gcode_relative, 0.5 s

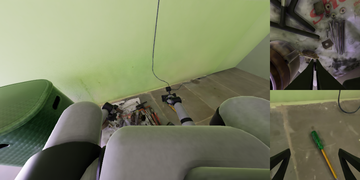R 581 -283 186, 73 -13 -68, 3 -98 22, 89. L 367 276 110, 5 -1 -100, -36 -93 -1, 4. Base. Camera 61 61 816, 70 0 -71, 0 -100 0

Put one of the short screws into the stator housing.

T2 G91 G1 X9.3 Y63.2 Z33.1 A4.5 B3.7 C-17.6 S0.0
